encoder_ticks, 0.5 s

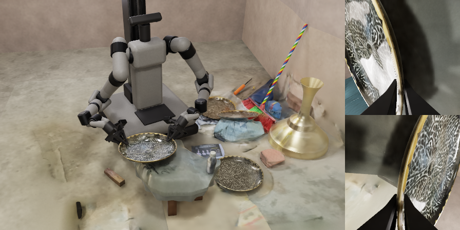R joints 36 22 52 -131 -31 -68 -59, 340 -283 278, 68 46 -57, 39 44 81, 8. L joints -11 31 -33 -115 -67 -41 -37, 416 -85 277, 23 -79 -57, 1 59 -81, 8. Camera 1642 -719 1373, -73 39 -56, 47 88 0
2458,2300,2635,559,1695,1271,1372,8,1920,2398,1678,742,1291,1583,1625,8

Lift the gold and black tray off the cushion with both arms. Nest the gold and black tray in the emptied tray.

2465,2354,2677,508,1808,1331,1325,40,1894,2431,1687,678,1358,1606,1586,0
